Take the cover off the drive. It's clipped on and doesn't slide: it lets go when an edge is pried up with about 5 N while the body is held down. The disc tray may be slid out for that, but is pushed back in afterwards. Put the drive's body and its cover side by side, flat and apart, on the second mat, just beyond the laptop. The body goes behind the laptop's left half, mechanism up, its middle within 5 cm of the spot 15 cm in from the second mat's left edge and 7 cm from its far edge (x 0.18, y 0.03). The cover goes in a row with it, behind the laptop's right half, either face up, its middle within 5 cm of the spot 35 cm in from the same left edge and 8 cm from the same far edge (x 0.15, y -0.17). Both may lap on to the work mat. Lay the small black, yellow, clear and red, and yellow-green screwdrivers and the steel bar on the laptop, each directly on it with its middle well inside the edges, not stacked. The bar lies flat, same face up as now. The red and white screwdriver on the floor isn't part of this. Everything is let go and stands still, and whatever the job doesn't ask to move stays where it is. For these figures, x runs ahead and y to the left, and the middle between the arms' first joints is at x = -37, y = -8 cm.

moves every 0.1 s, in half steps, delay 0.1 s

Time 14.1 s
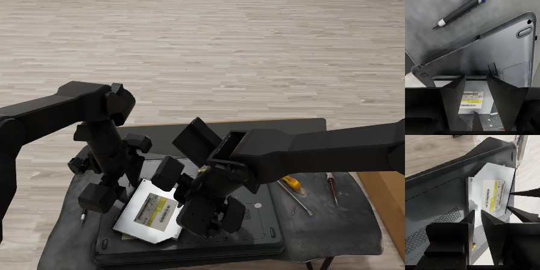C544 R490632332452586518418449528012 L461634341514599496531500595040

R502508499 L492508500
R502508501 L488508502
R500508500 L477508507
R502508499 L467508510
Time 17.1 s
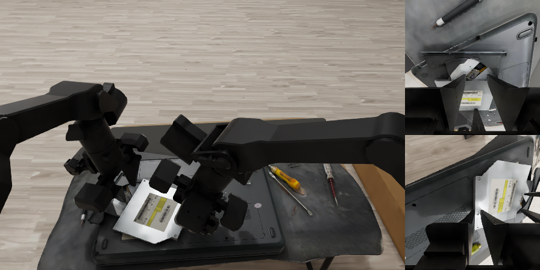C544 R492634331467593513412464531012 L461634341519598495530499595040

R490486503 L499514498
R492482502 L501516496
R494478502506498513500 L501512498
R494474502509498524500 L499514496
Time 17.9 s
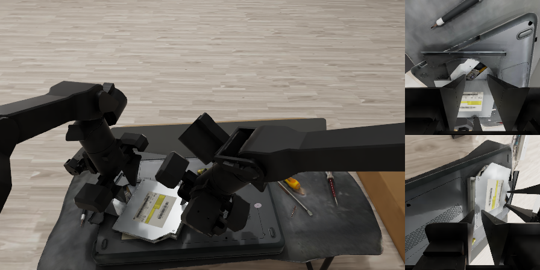C544 R491629332448584519421445527013 L461634341520598495530499595040

R490472503513498538500 L501514496
R492474502513498536500 L501512498
R496480501510498534500 L499514496
R494480502513500536500 L499514498
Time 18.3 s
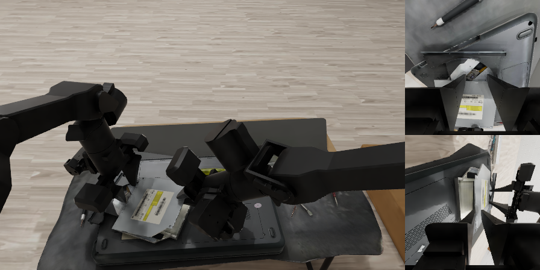C544 R489624332429565526438424520013 L461634341520598495530499595040

R490482503512500532500 L499514496
R490486501510500526500 L501514498
R487492504505500517500 L499512498
R485500507503500511500 L501514496
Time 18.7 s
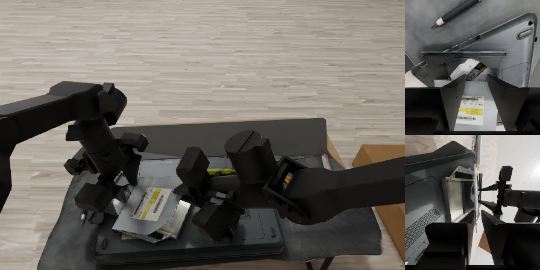C544 R487620333417547530455412514013 L461634341520598495530499595040

R489500503502500506487 L501514496
R496500501501500502487 L501514496
L501514496
L499514498
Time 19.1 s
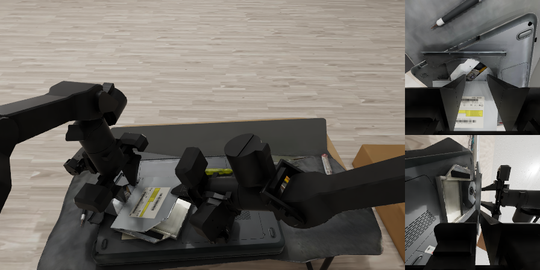C544 R486621334416544531458410513001 L461634341519598495530499595040

L501514498
L501512498
L501512498
L501514498
L501514498
L501514498
L501514498
L501512498
L501512498
L501512498
L501514498
L501514496
L501512498
L501490496
L498466494
R510480497499500496499 L496456499500500506500
R520464492498500492499 L493446504504498507500
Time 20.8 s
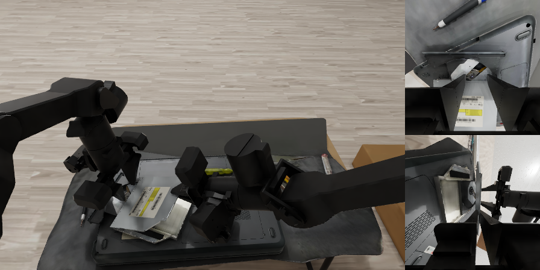C544 R486620333416544530458410513001 L460632341518598493531501595040

R530444489498500492499 L496468501
R538436487497500490499 L498488501
R533446490498500492499
R525460492498500492499
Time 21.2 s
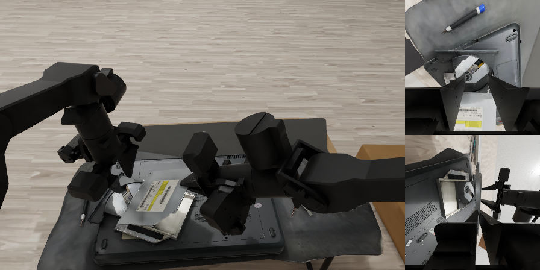C544 R492610331418550529453413516001 L459626341515599495530501595040

R511478497
R504492499
hold
hold
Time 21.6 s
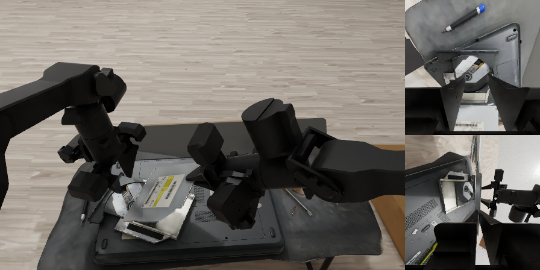C544 R494606330420552529451415516001 L460626341515599495530501595040

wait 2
R517504530500506500499
R535510560499514498499
R554514596499522498499
R563518613499524498499
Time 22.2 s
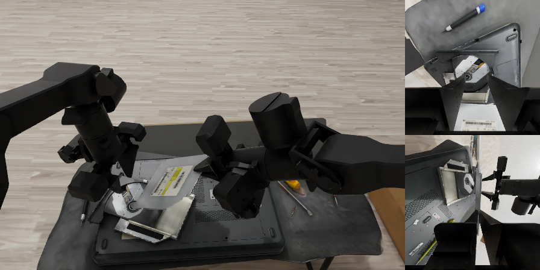C544 R499607339422553534451415520001 L460626341515599495530501595040

R569518623499526498499 L515502481499500498500
R569518623499524496499 L531502457498500494500
R568518622499522496499 L544502439497500490500
R568516622498522499499 L550502431497500489500
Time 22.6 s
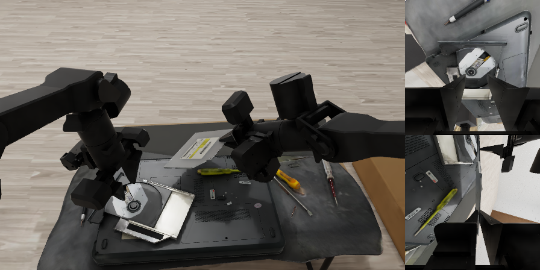C544 R512611363430554546454416529001 L463626336518598494530501595040

R570516621498520499499 L551502426496500487500
R568516622499518498499 L551502426496502487500
R557536614500516500499 L542502439497502490500
R543560608500512500499 L532502455496502493500
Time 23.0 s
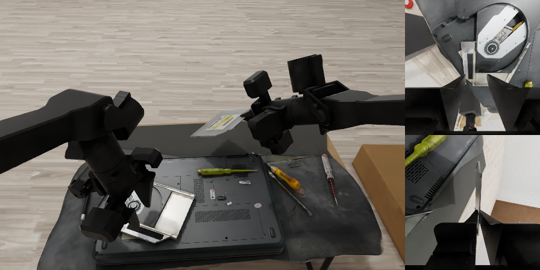C544 R526615387438556555457417536001 L473626321525596491530501595040

R516570566 L516500476
R495568533 L504500493
R488550508
R494532502
